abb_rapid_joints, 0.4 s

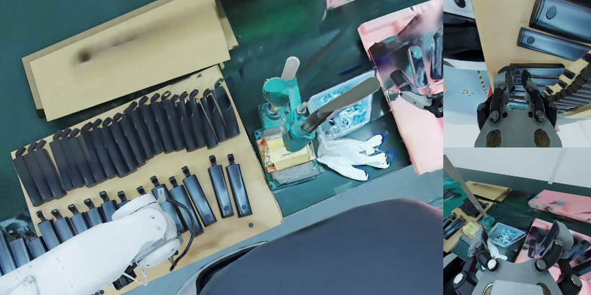R joints -118 -60 131 -105 -46 -47 15, 361 -442 230, 89 37 -25, 38 -92 -1, 120. L joints 20 -55 16 -106 -146 -1 64, 273 123 37, 0 0 -100, 98 19 0, 14. Camera 191 29 1056, 20 -8 -98, -38 -92 0
T_ROB_R: MoveAbsJ [-118.2,-60.0,131.3,-105.3,-46.3,-47.3,15.3], vmax, fine, tool0;
T_ROB_R: g_MoveTo 120.2;
T_ROB_L: MoveAbsJ [19.7,-54.8,16.1,-105.6,-146.4,-0.6,64.5], vmax, fine, tool0;
T_ROB_L: g_MoveTo 14.1;

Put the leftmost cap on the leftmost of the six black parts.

T_ROB_L: MoveAbsJ [17.1,-50.8,15.0,-111.2,-148.2,-0.5,67.2], vmax, fine, tool0;
T_ROB_L: g_MoveTo 15.6;
